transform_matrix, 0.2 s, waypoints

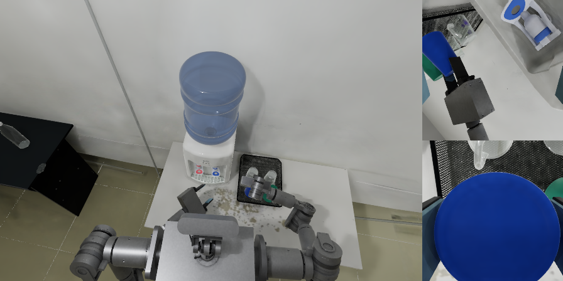R 434 -227 135, 30 -5 -95, -18 -98 0, 59. L 345 35 205, 74 -61 -28, 63 49 60, 82. Camera -104 -18 1386, 55 3 -83, 7 -100 0
right matrix: 0.937 -0.178 0.301 0.434 -0.170 -0.984 -0.053 -0.227 0.305 -0.001 -0.952 0.135; gripper: 0.059
left matrix: 0.229 0.629 0.743 0.345 0.624 0.491 -0.608 0.035 -0.747 0.603 -0.281 0.205; gripper: 0.082

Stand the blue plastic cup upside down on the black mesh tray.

right matrix: 0.936 -0.179 0.302 0.433 -0.170 -0.984 -0.056 -0.227 0.307 0.001 -0.952 0.110; gripper: 0.052
left matrix: 0.237 0.632 0.738 0.346 0.622 0.485 -0.615 0.036 -0.746 0.605 -0.278 0.204
